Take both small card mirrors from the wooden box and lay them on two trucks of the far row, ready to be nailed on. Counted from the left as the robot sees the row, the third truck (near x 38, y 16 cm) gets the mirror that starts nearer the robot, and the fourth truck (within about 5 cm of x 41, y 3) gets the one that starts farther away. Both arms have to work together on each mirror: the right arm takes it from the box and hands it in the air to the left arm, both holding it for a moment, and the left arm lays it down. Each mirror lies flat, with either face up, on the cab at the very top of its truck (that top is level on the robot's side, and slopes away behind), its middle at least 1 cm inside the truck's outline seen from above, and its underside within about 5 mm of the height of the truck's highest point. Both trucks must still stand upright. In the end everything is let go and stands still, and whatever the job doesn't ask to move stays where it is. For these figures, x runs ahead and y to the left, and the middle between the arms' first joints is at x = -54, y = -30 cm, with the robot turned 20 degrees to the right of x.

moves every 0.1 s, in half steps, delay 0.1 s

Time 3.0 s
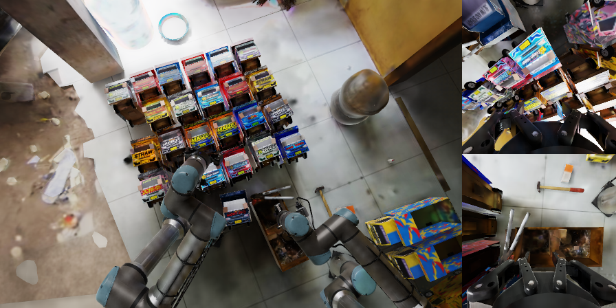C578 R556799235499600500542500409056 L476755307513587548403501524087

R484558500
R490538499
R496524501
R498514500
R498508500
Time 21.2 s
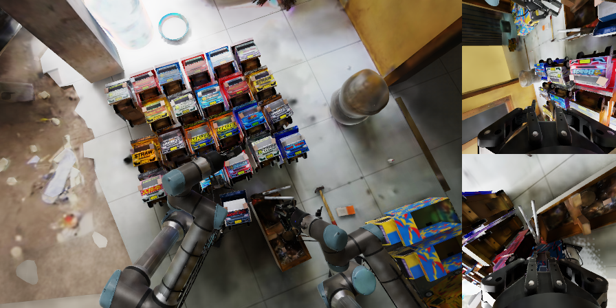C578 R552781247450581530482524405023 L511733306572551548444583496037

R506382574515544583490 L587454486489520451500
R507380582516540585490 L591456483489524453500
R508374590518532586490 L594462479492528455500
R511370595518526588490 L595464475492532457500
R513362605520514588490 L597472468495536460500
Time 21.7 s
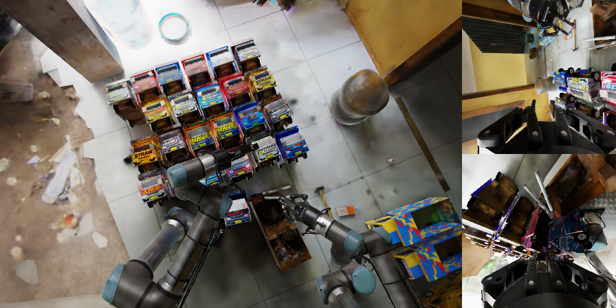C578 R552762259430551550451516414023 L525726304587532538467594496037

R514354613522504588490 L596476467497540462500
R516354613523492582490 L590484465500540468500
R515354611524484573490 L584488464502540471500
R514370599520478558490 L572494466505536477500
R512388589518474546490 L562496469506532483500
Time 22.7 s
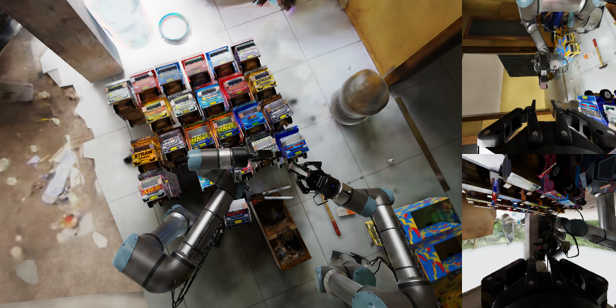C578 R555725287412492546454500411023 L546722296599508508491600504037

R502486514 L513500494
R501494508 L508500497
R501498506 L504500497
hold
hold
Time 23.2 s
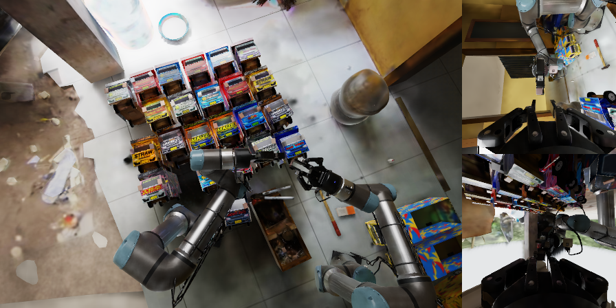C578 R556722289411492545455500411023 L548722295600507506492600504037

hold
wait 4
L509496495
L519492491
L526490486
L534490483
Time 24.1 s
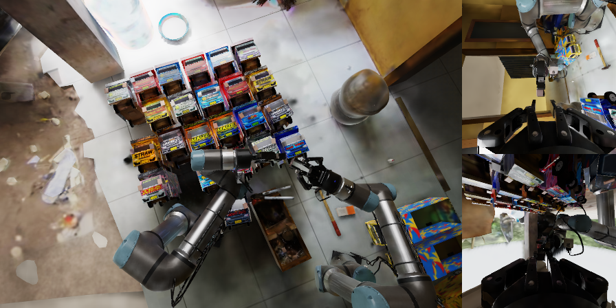C578 R556723289411492545455500411023 L549722294600507506492600504037

L534492483
L532494483
L526498486
L523500489
L517502492
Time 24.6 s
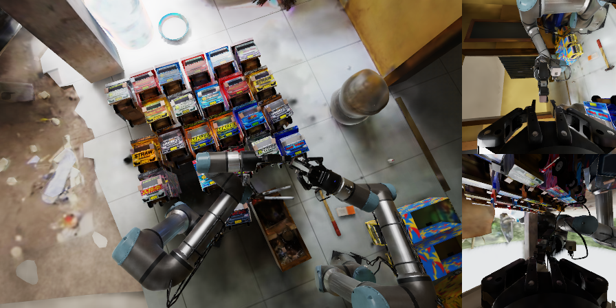C578 R556723289411492545455500411023 L554721292600507506492600504037

L513502494
L507500495
L504500497
hold
hold
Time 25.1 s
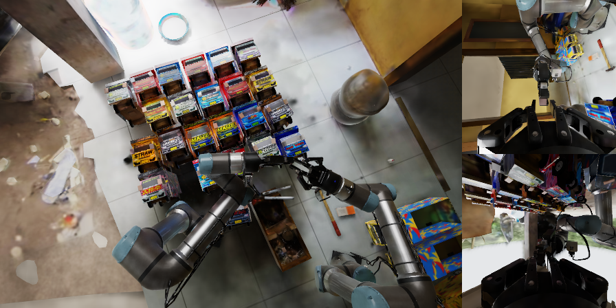C578 R556723289411492545455500411023 L556721291600507506492600504037

hold
L500500500500500500464
L500500500500500500464
L500500500500500500464
hold
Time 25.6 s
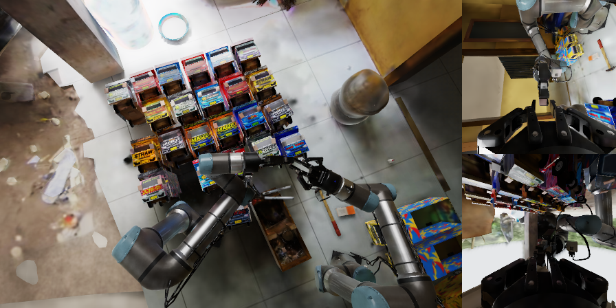C578 R556723289411492545455500411023 L556721291600507506492600504030

L500500500500500500476
L500500500500500500483
L500500500500500500483
L500500500500500500483
R500502500500500500514
R500502500500500500514
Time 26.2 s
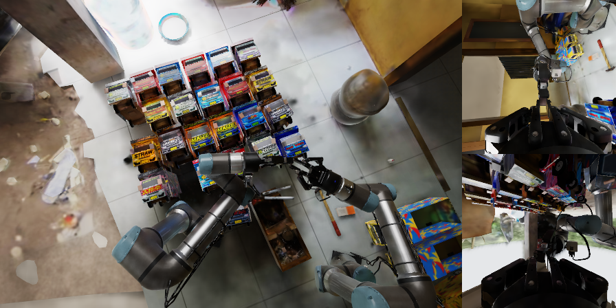C578 R556723289411492545455500411023 L556721291600507506492600504017

R500500500500500500514
R500500500500500500514
R516506486500502500514 L485498508
R535510473 L470498516
R556526440493516495500 L443498538499490504490
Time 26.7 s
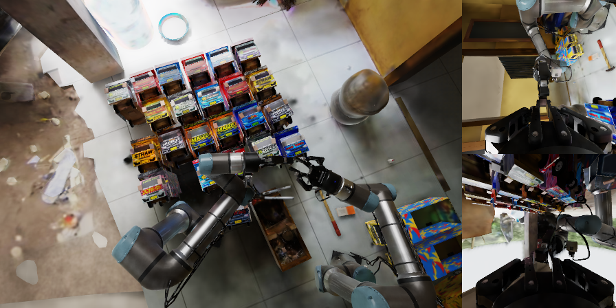C578 R556723289411492545455500411036 L555721291600507506492600504017

R570540410488528489500 L419500558495480509490
R565566372479538477500 L398506583494464515490
R557586343473544465500 L383510601493452521490
R540606321467538452500 L377516618493446525490
R528622306464532440500 L374522628496444529490
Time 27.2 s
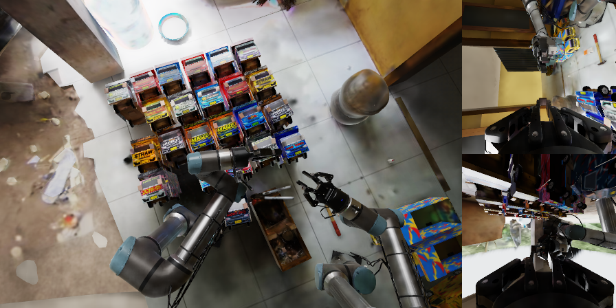C578 R564728274418502557443498418036 L543721300597513518487599501017

R517628304462516429500 L377528636497444535490
R513630304461504423500 L380532640499446538490
R511624313464488418500 L381534644500450542490
R509616317466478416500 L383536643502454544490
R511602329470466417500 L383536643503458548490
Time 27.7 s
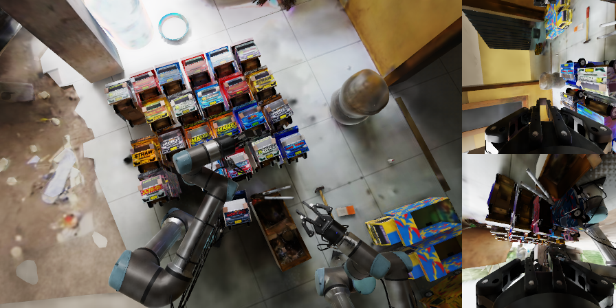C578 R567746247431540560436504423036 L526725320585530544470595493017

R510592339473458419500 L383538645503462550490
R510584351475452423500 L383538645501468554490
R509578359477446424500 L383538645502472558490
R508572370480442428500 L383540643500476561490
R509570378482438430500 L383540643501480563490
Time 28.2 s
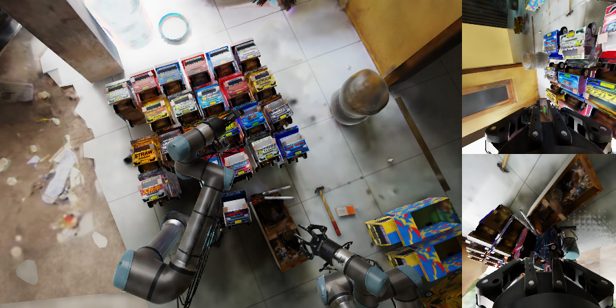C578 R567760224444574538458514410036 L508731342564549559448584487017

R509568388485436433500 L383540643499486565490
R508568394487432435500 L384538643497490567490
R507572404489430437500 L384538641493494570490
R508576412490430439500 L384538641492498572490
R507580420490428439500 L386540639490502572490
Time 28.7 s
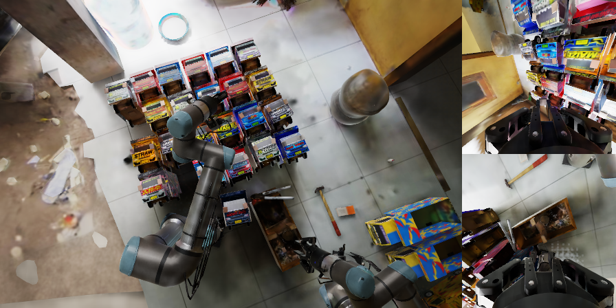C578 R568771207465592515496515401036 L491737364540567563424562482017

R508584428490428441500 L388542637488506572490
R507602434490430443500 L393548634486512571490
R506618441493432447500 L397552631483514569490
R505650451495450460500 L404560626481520569490
R505680461496466472500 L410568621479522568490
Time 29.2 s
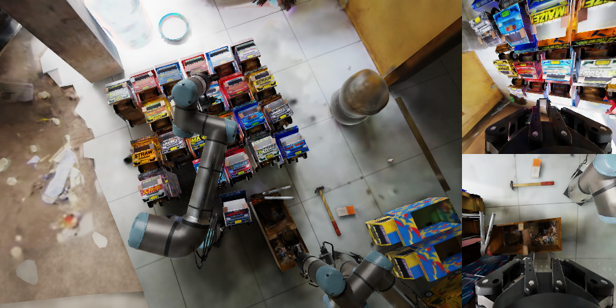C578 R569785196491600502535505406036 L475743384514580558406529482017

R504690473498480484500 L419574614481520555490
R504692483499490492500 L428578607486516542490
R503672492499496496500 L440576593489510526490
R503654495 L451574582494506515490
R504626497 L463564566497504508490
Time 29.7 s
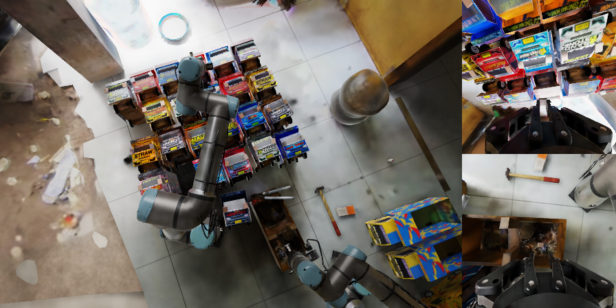C578 R569812192500600500545500411036 L464753401497586550401502490017

R502604498 L469556555
R502578500 L477544541
R502560500 L484534530
R502538500 L489522520
R502524500 L493514511
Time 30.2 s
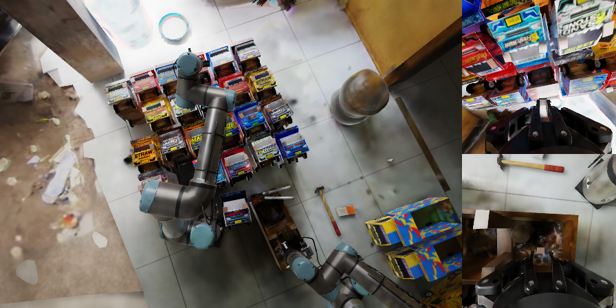C578 R569827192500600500546500411036 L460761409495587550400500491017

R502512500 L495508507
R500506500 L497504505
L498504502
L498502502
hold
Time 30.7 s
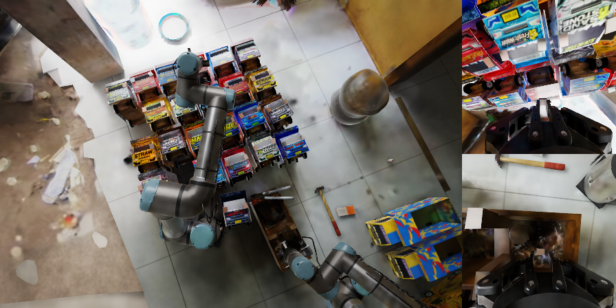C578 R569829192500600500545500411036 L459762410495587550400499491017

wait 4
R500508500 L498514502
R500516500 L499526504
R500526502 L497540508
R500530502 L497550508
R500532502 L497550506
R500530502 L499548504
R500526500 L498542502
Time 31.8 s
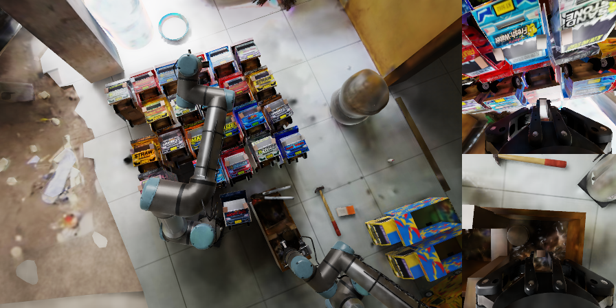C578 R569833192500600500545500411036 L459768411495587550400499491017

R500522500 L500536500
R500516500 L500528500
R500512500 L500520500
R500506500 L500514498
L500510498
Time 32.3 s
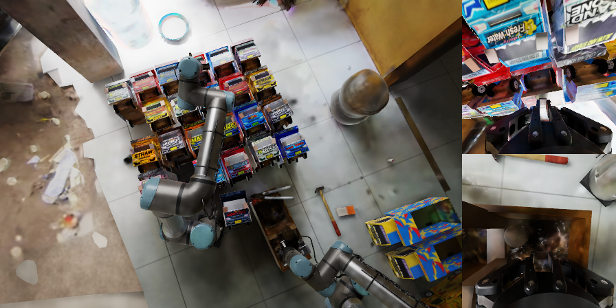C578 R569836192500600500545500411036 L459772411495587550400499491017

L500506498
L500504498
hold
hold
hold
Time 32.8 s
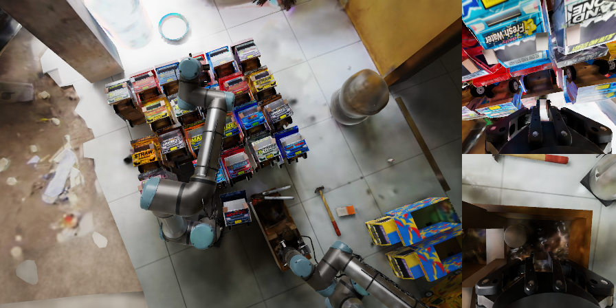C578 R569836192500600500545500411036 L458773411495587550400499491017

hold
hold
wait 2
R500500500500500500464 L500498500500500500519
R500500500500500500464 L500498500500500500519
R500500500500500500464 L500500502500500500519
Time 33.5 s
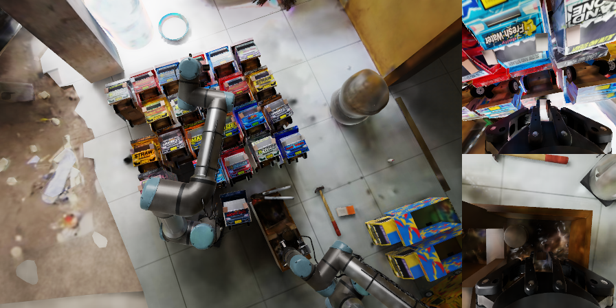C578 R569836192500600500545500411036 L458773411495587550400499491017

L500500502500500500519
R500500500500500500471 L500500500500500500515
R500500500500500500478
R500500500500500500478
R500500500500500500478
R500478500 L501482496
R500456500 L501462494
R500412500 L507426481
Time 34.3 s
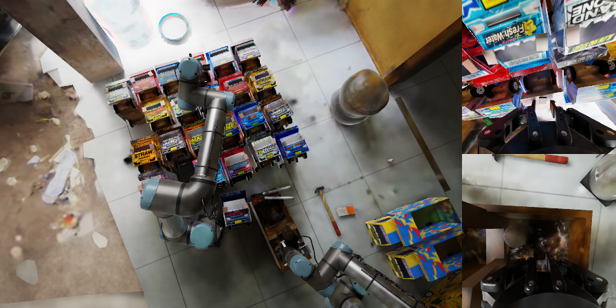C578 R569836192500600500545500411022 L458773411495587549400499491036

R498374502 L512394470
R498336502501506508490 L527376448506492485500
R498310502502514514490 L539366428510486470500
R497314506504530528490 L556378406516480451500
R497324510505544540490 L570390389518478439500
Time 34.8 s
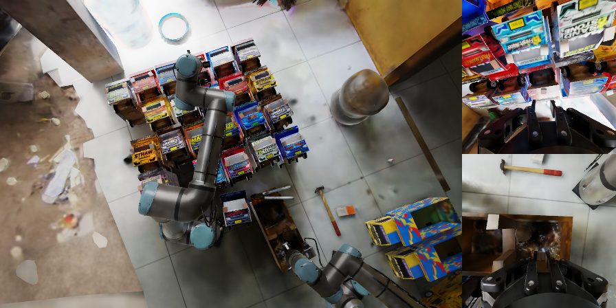C578 R569817192498600500543501410022 L461758405498586551401505488036

R495342521507556550490 L583412373519478431500
R494354531508562555490 L592426362518480427500
R492364546508566559490 L599438351516484425500
R490368556510568561490 L606444344514488423500
R488376572511568563490 L609448340511492422500
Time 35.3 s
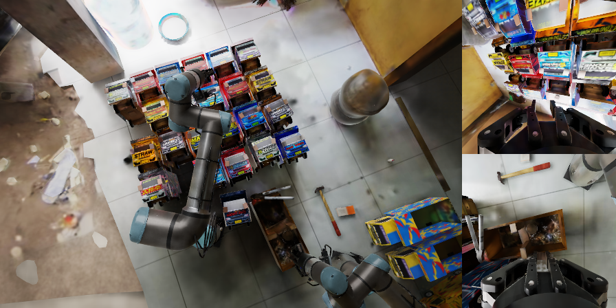C578 R568793196474596508515512402023 L473745387521578560410540480036

R487382583511566565490 L611448335509496422500
R485390597511566567490 L612448333507502422500
R485394609513564567490 L612448331506508425500
R485398623516560569490 L612448331502514427500
R484400633516558571490 L612450331500520429500
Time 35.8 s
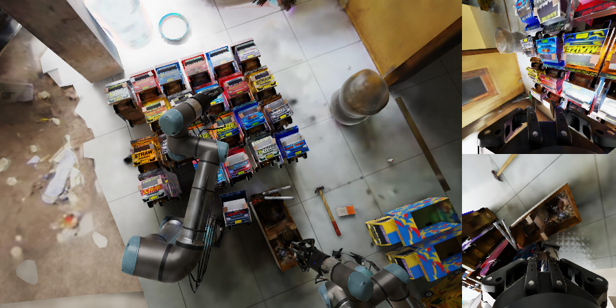C578 R566776209449582527476516404023 L490737363548560564434573481036

R484398646518552574490 L612450329499526434500
R483396654521546578490 L612450329499530437500
R481388666525538579490 L611450327498536442500
R480384676527530581490 L609448327499540446500
R479378685529518581490 L612450329499546450500
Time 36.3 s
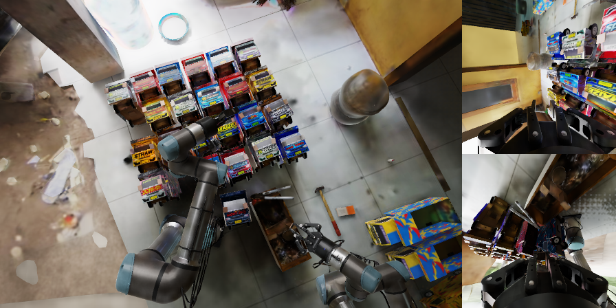C578 R562760232432555550446509416023 L507729338573539556460591488036

R480376689531508578490 L614452329500550454500
R480376689532496572490 L622458334500558460500
R480378689531486566490 L629464339503564463500
R482384676530480554490 L628474357506564469500
R483394666528474545490 L624484374506562473500
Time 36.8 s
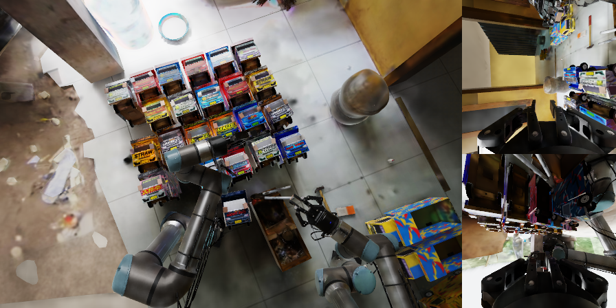C578 R559741260420516558441499419022 L525722313592519533481598496036

R485412643525474533490 L613494398507552481500
R487424627520474526490 L602500417506542485500
R488440605514480516490 L586504436505528491500
R490450586510484511490 L576506451503516495500
R493462566507490507490 L558506464502508498500
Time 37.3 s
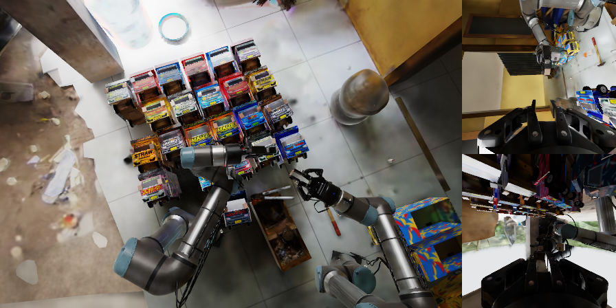C578 R556727282412494548452499412022 L541720298599509509491600503036

R495470549505494503490 L545506474
R496480533 L528504482
R498488518 L517502490
R499492510 L509502495
R499496506 L506500497
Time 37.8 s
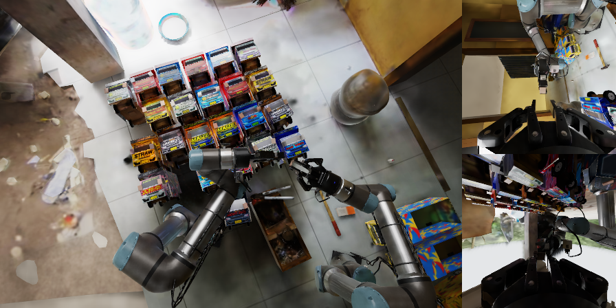C578 R556723289411492545455500411022 L547721295599508507492600504036

hold
hold
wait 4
L507502495
L517502492
L527504488
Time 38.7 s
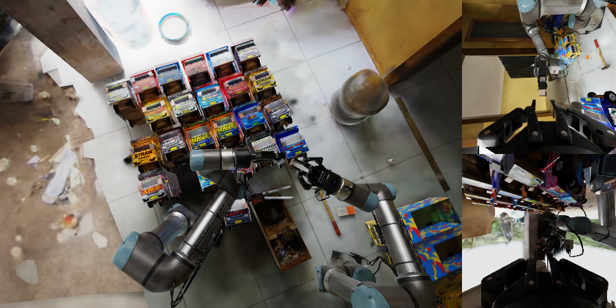C578 R555723289411491545455500411022 L548721294599508506492600504036

L534504485
L536504485
L534502483
L528502486
L523502489
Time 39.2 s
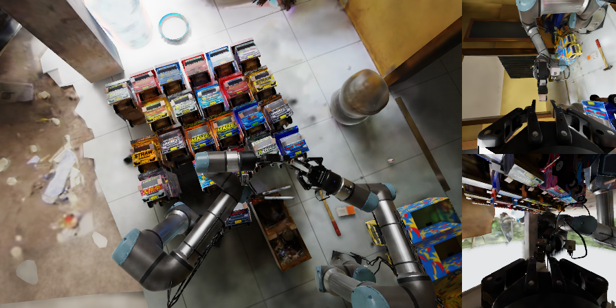C578 R555723289411491545455500411023 L553721292599508506492600504036

L517502492
L513502494
L508500497
L506500497
hold
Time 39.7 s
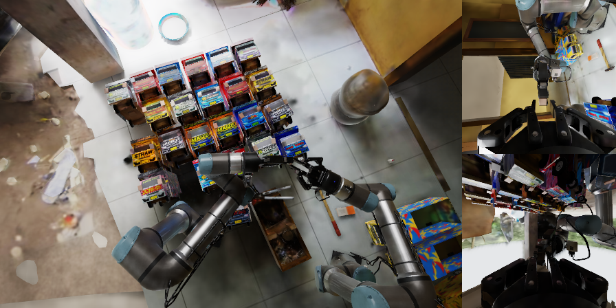C578 R555723289411492545455500411023 L555721291599508506492600504036

hold
hold
L500500500500500500464
L500500500500500500464
L498500500500500500464
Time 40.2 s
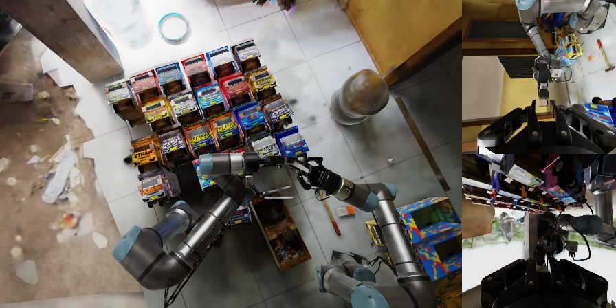C578 R555723289411492545455500411023 L556721291599508506492600504036

hold
L498500500500500500476
L498500500500500500483
L500500502500500500483
L500500502500500500483
R502500500500500500514
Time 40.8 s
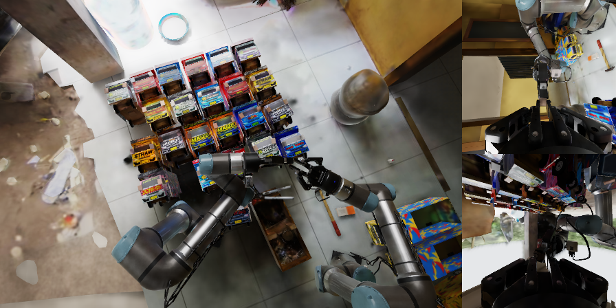C578 R555723289411491545455500411022 L556722290599508506492600504017

R502500500500500500514
R502500500500500500514
R502500500500500500514
R504500499500500500514 L478498513
R506502497 L457496524
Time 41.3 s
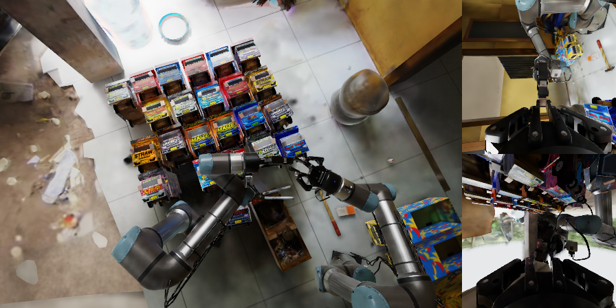C578 R555723289411491545455500411036 L555722291599508506492600504017

R511502494 L418498550497484505490
R515502494 L387502572495470511490
R521502491 L354510601495450519490
R525502489 L331516620496436527490
R526502486 L315528637497430535490
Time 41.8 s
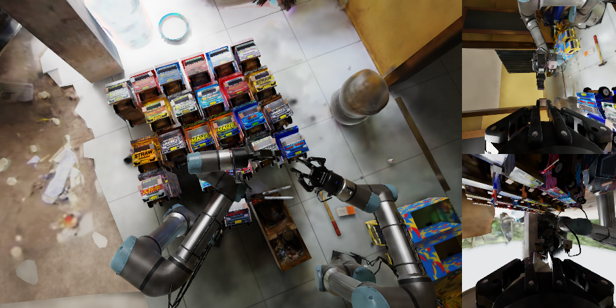C578 R557723288411491545455500411036 L543722299598512517488599502017

R528504486 L306536646500428540490
R528504486 L303540650503432548490
R528504486 L301542653503434552490
R528502486 L301544655504442558490
R528502486 L301544655505448564490
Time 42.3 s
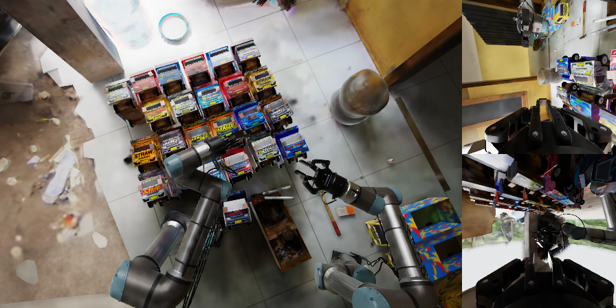C578 R561724286411491545455500411036 L515727321581531550468594494017

R530502486 L301546655503456568490
R530504486 L301546655502462572490
R530504486 L301546653499470577490
R530504486 L301546653495478581490
R528504486 L301546651491486584490
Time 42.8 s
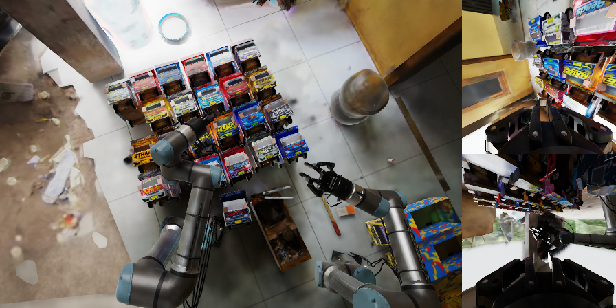C578 R566724284411491545455500411036 L486733345552553567439578485017

R528502486 L301546651488494586490
R528502486 L301546651484502589490
R528502486 L303548650478510590490
R530502486 L311558651474518588490
R530504486 L319568652470526587490
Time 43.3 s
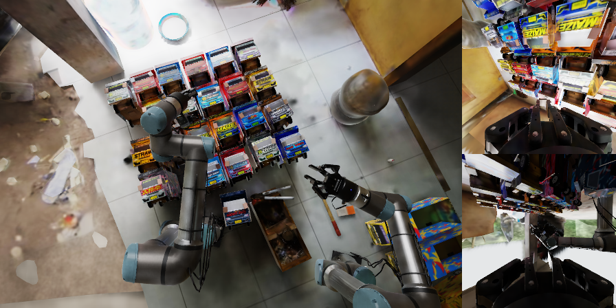C578 R570724282411491545455500411036 L456740368521574564412542479017

R530504486 L342580643470528577490
R528504486 L363588634473528564490
R528504486 L391590618480522545490
R528502486 L413588603486514528490
R525502489 L437580585492508515490
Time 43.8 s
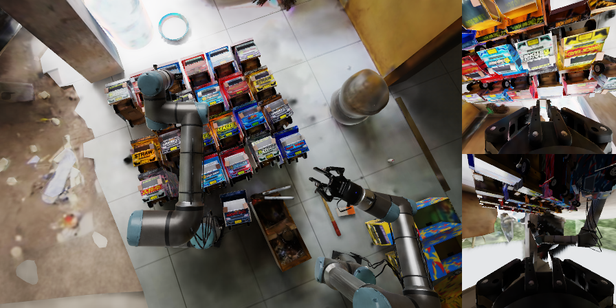C578 R575725280411491544455500411036 L433751389498585552401505488017

R519502489 L453572569495504507490
R513502492 L467556553
R509502495 L477544539
R506500497 L487528526
L492518517
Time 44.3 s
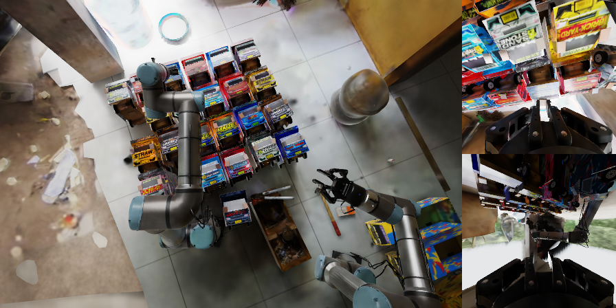C578 R577725278411491545455500411036 L426761399495587549400500491017

L497510508
L499506506
L499502504
L500502502
hold
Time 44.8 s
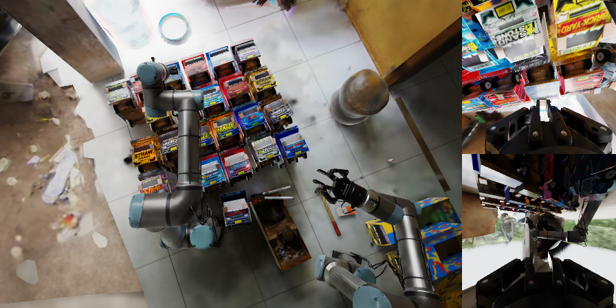C578 R578725278411491545455500411036 L426763400495587549400500491017

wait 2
L500514498
L500526498
L499540496
L501550494
L501550494
L501546496
L499536496
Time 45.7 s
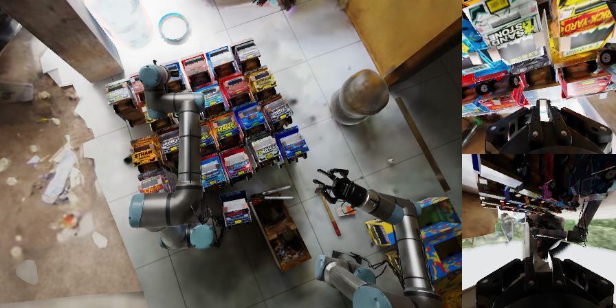C578 R578725278411491545455500411036 L426769400495587549400500491017

L500530498
L500522498
L500518498
L500512498
L500508498
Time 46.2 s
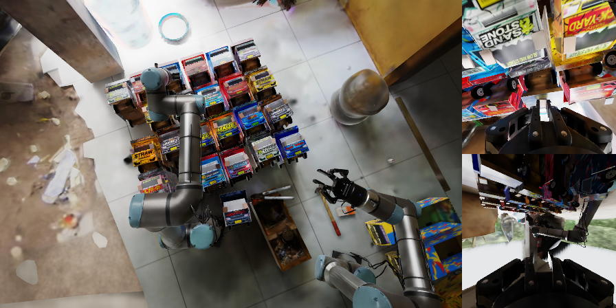C578 R578725278411491545455500411036 L426773400495587549400500491017

L500504498
hold
hold
hold
hold
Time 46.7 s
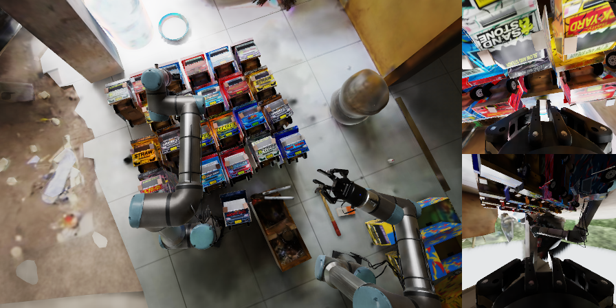C578 R578725278411491545455500411036 L426774400495587549400500491017

L500500500500500500519
L500498500500500500519
L500498500500500500519
L500498500500500500519
L502478498500500500516
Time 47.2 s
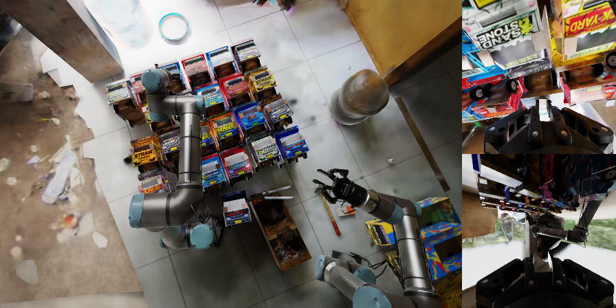C578 R578725278411491545455500411036 L426774400495587549400500491028

L501456496
L503418479
L505386463
L504388457
L506398457
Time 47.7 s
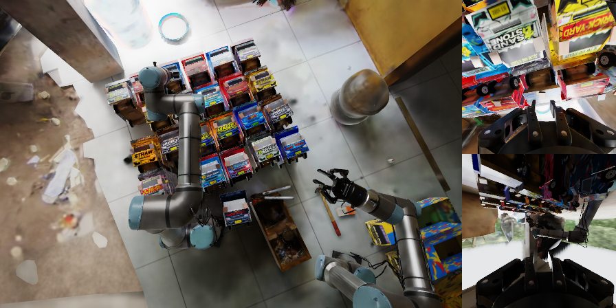C578 R578725278411491545455500411036 L426766398495587549400500491036

L505422465
L504444473
L504464483
L503478490
L501488496
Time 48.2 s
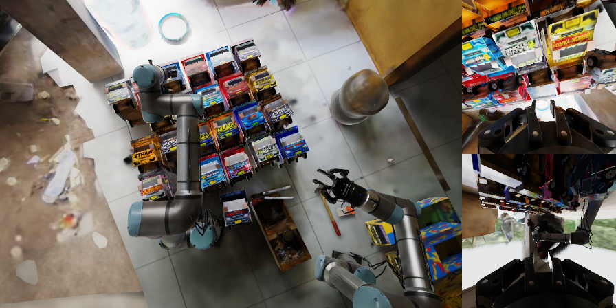C578 R578725278411491545455500411036 L426755393495587549400500491036

L502494498
L502496500
hold
hold
hold
